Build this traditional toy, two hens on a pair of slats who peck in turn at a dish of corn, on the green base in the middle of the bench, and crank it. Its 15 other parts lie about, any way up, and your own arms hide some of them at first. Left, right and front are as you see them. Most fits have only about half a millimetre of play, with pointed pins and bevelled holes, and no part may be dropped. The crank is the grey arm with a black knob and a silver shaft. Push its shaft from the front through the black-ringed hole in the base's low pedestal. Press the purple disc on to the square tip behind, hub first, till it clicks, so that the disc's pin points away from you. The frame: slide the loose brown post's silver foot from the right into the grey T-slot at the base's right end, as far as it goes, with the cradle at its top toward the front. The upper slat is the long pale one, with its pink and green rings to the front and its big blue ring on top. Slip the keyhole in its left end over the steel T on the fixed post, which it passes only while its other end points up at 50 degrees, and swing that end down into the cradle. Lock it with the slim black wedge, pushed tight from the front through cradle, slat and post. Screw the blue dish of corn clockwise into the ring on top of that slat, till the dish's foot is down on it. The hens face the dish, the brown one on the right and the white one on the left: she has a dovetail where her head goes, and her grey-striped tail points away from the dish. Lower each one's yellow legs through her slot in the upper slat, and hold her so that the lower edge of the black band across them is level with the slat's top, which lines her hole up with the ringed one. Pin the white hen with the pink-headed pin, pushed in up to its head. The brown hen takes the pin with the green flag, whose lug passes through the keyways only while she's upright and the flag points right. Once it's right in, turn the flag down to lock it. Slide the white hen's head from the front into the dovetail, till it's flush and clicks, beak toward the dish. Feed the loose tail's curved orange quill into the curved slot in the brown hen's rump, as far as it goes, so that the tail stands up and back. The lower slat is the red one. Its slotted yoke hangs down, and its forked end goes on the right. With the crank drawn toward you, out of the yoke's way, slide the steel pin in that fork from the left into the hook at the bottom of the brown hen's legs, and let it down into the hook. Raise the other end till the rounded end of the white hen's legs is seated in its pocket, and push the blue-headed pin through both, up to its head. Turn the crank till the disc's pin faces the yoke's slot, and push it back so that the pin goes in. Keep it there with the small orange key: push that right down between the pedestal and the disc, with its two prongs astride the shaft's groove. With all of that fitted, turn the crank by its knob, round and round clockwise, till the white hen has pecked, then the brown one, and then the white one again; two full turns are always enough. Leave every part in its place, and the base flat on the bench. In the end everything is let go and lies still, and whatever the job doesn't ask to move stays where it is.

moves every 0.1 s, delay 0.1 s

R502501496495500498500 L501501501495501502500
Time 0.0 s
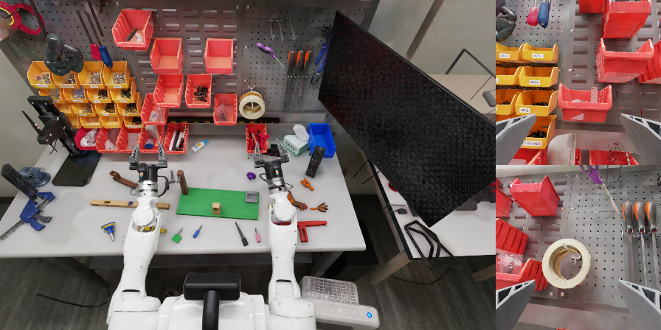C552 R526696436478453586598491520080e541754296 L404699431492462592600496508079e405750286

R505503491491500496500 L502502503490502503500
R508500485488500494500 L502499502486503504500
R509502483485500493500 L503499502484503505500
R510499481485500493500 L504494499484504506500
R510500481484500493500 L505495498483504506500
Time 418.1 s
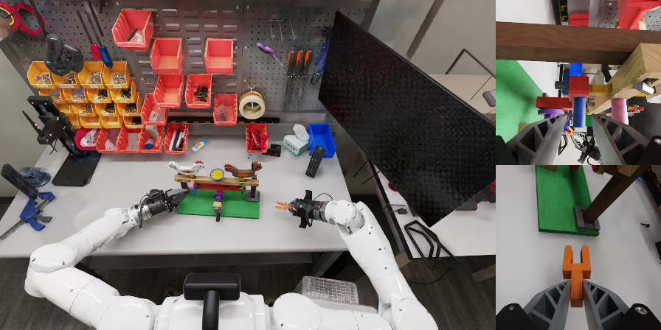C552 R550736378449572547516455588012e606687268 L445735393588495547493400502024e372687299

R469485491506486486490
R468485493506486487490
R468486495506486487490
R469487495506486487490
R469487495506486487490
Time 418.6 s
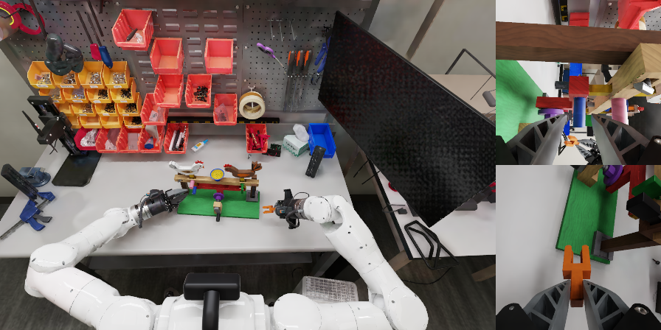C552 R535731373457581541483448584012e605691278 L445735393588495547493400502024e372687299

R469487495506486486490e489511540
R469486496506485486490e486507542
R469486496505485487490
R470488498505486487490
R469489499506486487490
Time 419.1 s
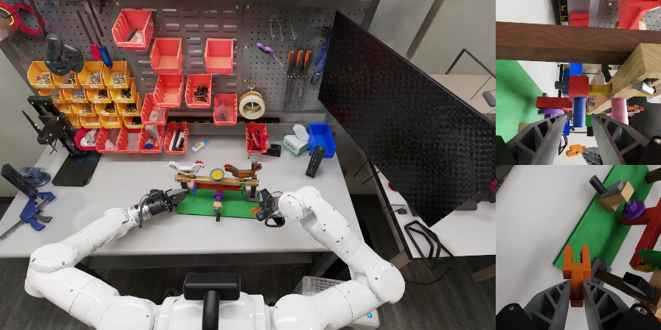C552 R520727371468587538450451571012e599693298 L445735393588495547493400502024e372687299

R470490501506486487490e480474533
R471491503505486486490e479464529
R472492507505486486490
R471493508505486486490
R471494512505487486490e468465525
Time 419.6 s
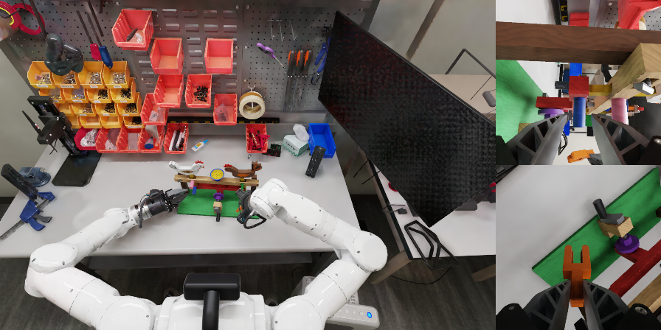C552 R504724372480590538424461552012e587683315 L445735393588495547493400502024e372687299

R472494514505487485490
R472495517505486486490
R471496519505486486490
R471497521505487486490e460471514
R472496521505488487490e460470510
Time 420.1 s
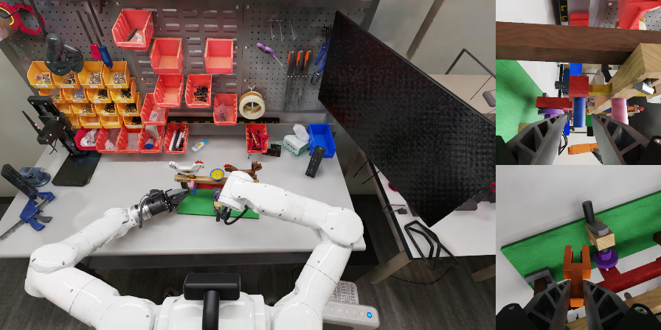C552 R489723379492590542406479528012e569670326 L445735393588495547493400502024e372687299

R485496513503493492490
R487497509502494493490
R485498511503493492490e476480500
R483497512503493493490e475477498
R490496509502495494490
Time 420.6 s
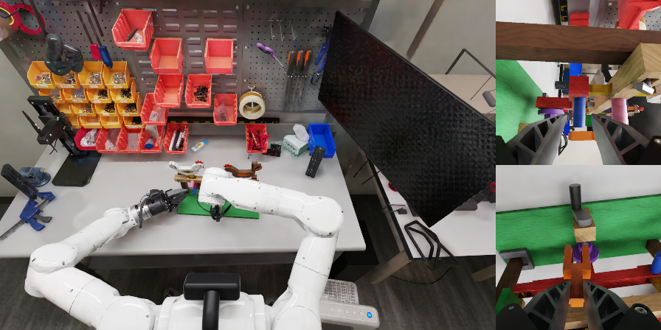C552 R479723386500589547401493512012e555660329 L445735393588495547493400502024e372687299

R494501505501497496490
R495505502501498498490e491486495
R497505503501498499490e492482492
R499503502501499498490
R499504502500499498490
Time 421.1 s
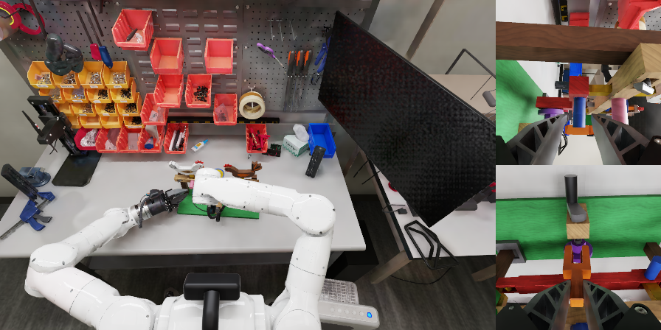C552 R476725389502588548400498507012e549654328 L445735393588495547493400502024e372687299

R496505502500498498490
R497505502e491487493
R498502501e493486493
R502497501
R500497500
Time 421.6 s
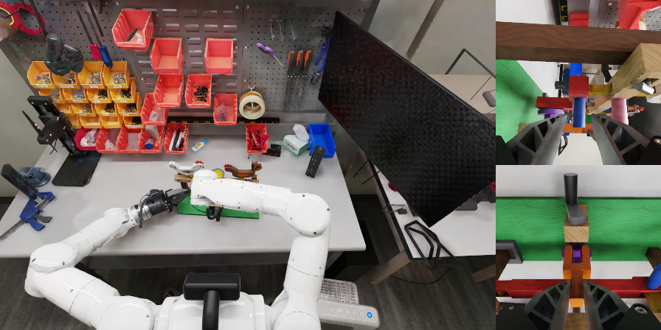C552 R475728390503587548400501505012e546651326 L445735393588495547493400502024e372687299

R500498499
R500498499
R500498499
hold
hold
hold
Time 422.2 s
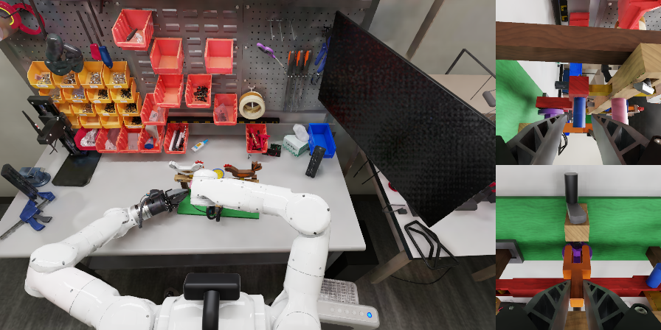C552 R475727390503587548400501505012e546650326 L445735393588495547493400502024e372687299

R500501500
R500503500501500500490
R500506499
R500507500e497493496
R501507501e496492495
R501506500
R501507500
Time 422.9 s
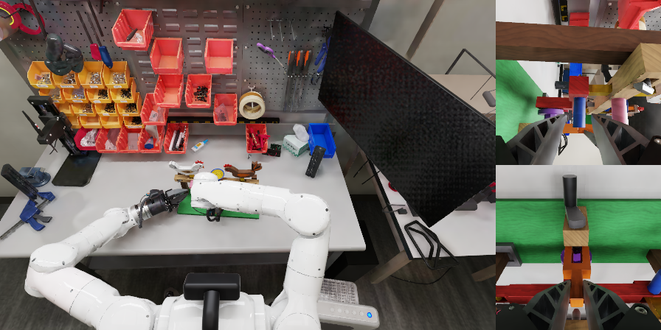C552 R475730389503587549400500505012e545649325 L445735393588495547493400502024e372687299

R500508499
R500507500
R500504500
R499502500e498497498
Re498496498
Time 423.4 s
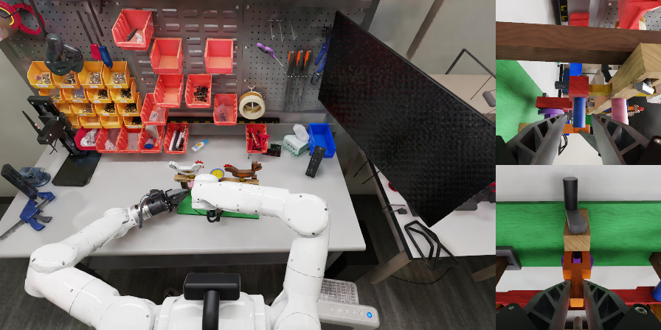C552 R475732389503587549400500505012e545649325 L445735393588495547493400502024e372687299

hold
hold
R500505500
R500510500
R500512500
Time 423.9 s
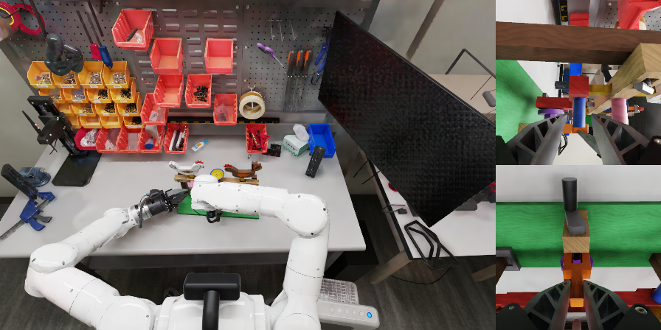C552 R475733389503587549400500505012e544649325 L445735393588495547493400502024e372687299

R500510500
R500508500
R500507500
R500508500
R500508500
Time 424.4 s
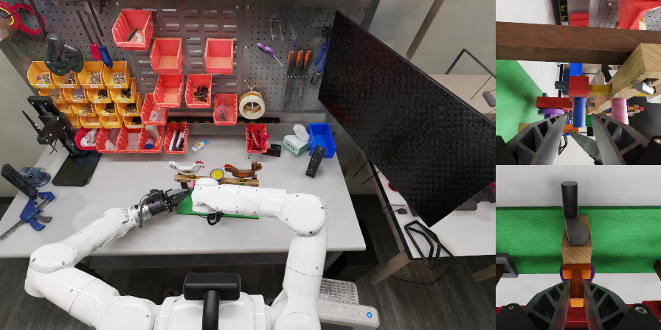C552 R475737389503587549400500506012e544650326 L445735393588495547493400502024e372687299

R500507500
R499504500
R499502500
R499502500
R499502500
R499502500
R500502500
R500502500
R500502500
R500502500
R500502500
R500502500
R500502500
R500502500
R500501500
R500500500
R500500500500500500514
R500500500500500500509
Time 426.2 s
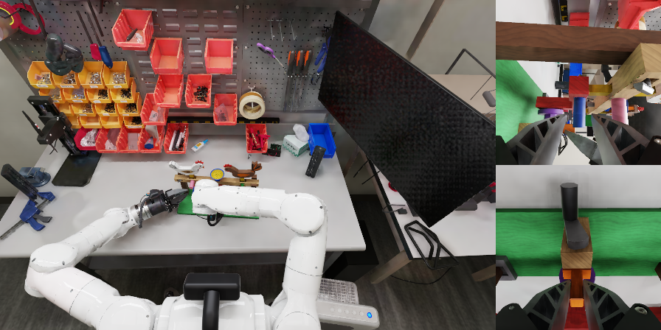C552 R475738389503587549400500505013e543650327 L445735393588495547493400502024e372687300

R500500500500500500506
hold
hold
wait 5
R500489493 L506497488500500504513
R500477487 L511494477500500509513
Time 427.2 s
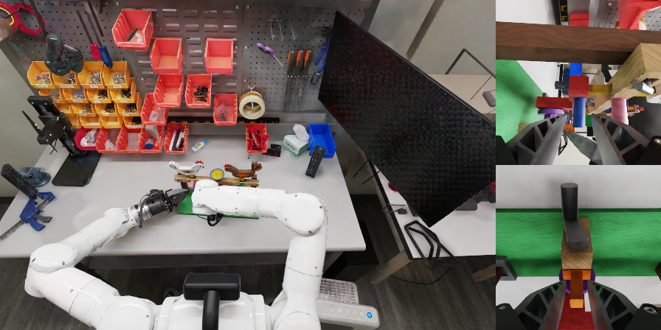C552 R475738389503587549400501505021e544650326 L445735393588496547495400502026e371687297

R509470491 L515490469501500511507
R520470498 L517488467502501511500
R522475501 L516489471502501509500
R522476501 L515492478502501509500
R525476500 L515494481501501510500
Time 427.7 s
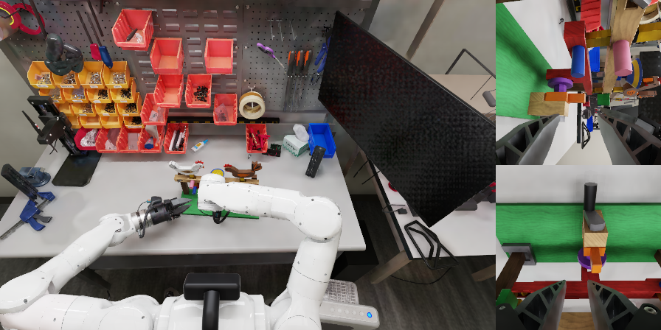C552 R482725386503587549400501505021e551645321 L451734379587514547515401502036e365687278

R528474501e523488480 L515495481502501510500
R518482500e513488484 L511494487502500506500
R522485502 L510498489501500507500
R529486501 L512502489501500509500
R535483502 L515501488502501510500
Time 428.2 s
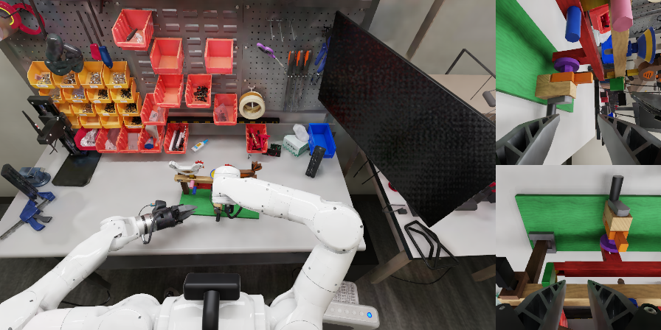C552 R494716386503587549400501505021e561642313 L457734371584528547531405501036e364691267

R523488501 L510500491501501507500
R525491502 L510502494501501507500
R532493502e521500482 L511507496501500509500
R539491504e525502479 L515508493501501511500
R527493503 L510505495501501508500
